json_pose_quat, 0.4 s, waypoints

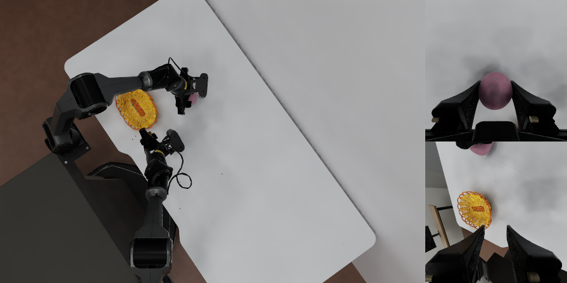R 229 139 83, 8 59 -80, -8 -80 -60, 38. L 422 203 37, 18 -14 -97, -61 -79 0, 56. Camera 328 -88 1299, 6 9 -99, 83 -55 0
{"right": {"position": [0.229, 0.139, 0.083], "rotation": [0.313, -0.948, 0.049, -0.024], "gripper": 0.038}, "left": {"position": [0.422, 0.203, 0.037], "rotation": [0.040, 0.941, -0.318, 0.110], "gripper": 0.056}}

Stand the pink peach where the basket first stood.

{"right": {"position": [0.229, 0.154, 0.081], "rotation": [0.314, -0.945, 0.086, -0.023], "gripper": 0.037}, "left": {"position": [0.419, 0.207, 0.027], "rotation": [0.039, 0.943, -0.314, 0.105], "gripper": 0.045}}
